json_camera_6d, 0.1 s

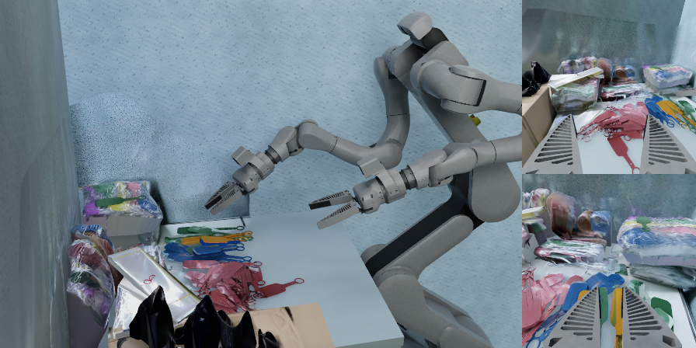R -155 106 1950, -75 64 -16, -45 -32 83, 37. L 148 108 1624, -93 38 5, -8 -32 94, 119. Camera 900, 0 -94 -34
{"right": {"position": [-0.155, 0.106, 1.950], "rotation": [-0.484, -0.694, -0.533, -0.455, -0.321, 0.831], "gripper": 0.037}, "left": {"position": [0.148, 0.108, 1.624], "rotation": [-0.370, -0.869, -0.330, -0.084, -0.322, 0.943], "gripper": 0.119}}

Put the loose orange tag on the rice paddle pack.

{"right": {"position": [-0.094, 0.143, 1.961], "rotation": [-0.472, -0.702, -0.534, -0.477, -0.306, 0.824], "gripper": 0.043}, "left": {"position": [0.148, 0.108, 1.624], "rotation": [-0.370, -0.869, -0.330, -0.084, -0.322, 0.943], "gripper": 0.119}}
